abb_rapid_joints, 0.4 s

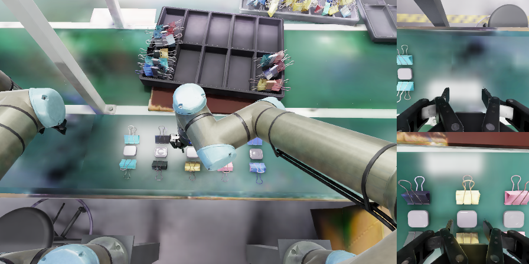R joints 119 -77 120 -133 -90 209, 357 47 48, 0 0 -100, 1 -100 0, 61. L joints 97 -97 124 -118 -91 8, 376 487 142, 0 0 -100, 0 100 0, 65. Camera 81 18 777, 43 1 -90, 2 -100 0
T_ROB_R: MoveAbsJ [118.6,-76.7,119.6,-133.3,-89.7,209.1], vmax, fine, tool0;
T_ROB_R: g_MoveTo 60.6;
T_ROB_L: MoveAbsJ [97.3,-97.0,124.2,-117.8,-90.6,7.9], vmax, fine, tool0;
T_ROB_L: g_MoveTo 65.2;

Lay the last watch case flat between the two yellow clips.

T_ROB_R: MoveAbsJ [118.6,-78.9,118.2,-129.9,-89.7,209.2], vmax, fine, tool0;
T_ROB_R: g_MoveTo 60.5;
T_ROB_L: g_MoveTo 65.5;
